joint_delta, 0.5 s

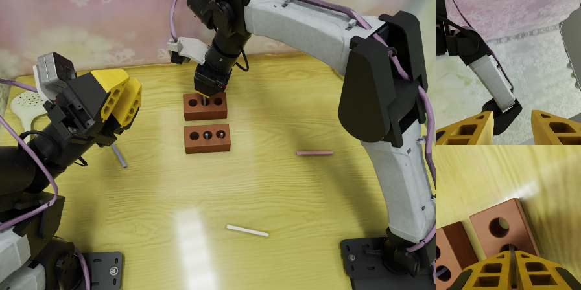R joints 39 135 119 -63 -18 -29, 362 44 74, -4 35 -93, 93 -32 -17, 3. L joints -17 42 8 62 36 -99, 206 144 307, 52 -77 37, -31 23 92, 30. Camera -44 45 634, 43 -4 -90, -5 -100 2

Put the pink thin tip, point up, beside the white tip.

R500500500500500500531 L500500500500500500501
